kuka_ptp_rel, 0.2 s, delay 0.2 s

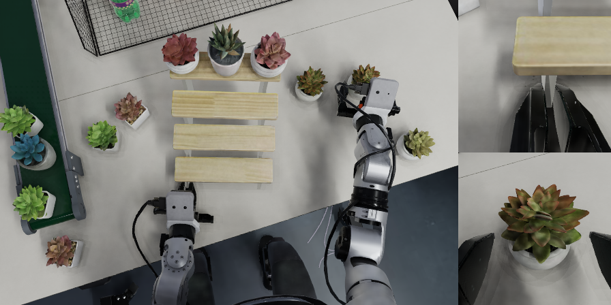R joints -41 -17 -24 26 5 34 3, 429 -301 38, 87 -25 -43, -28 -96 -1, 80. L joints 7 12 -15 -32 -10 38 10, 280 96 10, 89 -15 -43, -17 -99 -1, 8. Camera 144 29 825, 23 -3 -97, -14 -99 0

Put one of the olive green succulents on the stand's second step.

R: PTP_REL {A1 -2.42, A2 -0.88, A3 -0.09, A4 7.40, A5 -0.38, A6 -4.73, A7 0.30}
R: GRIP(76.9)
L: GRIP(0.0)
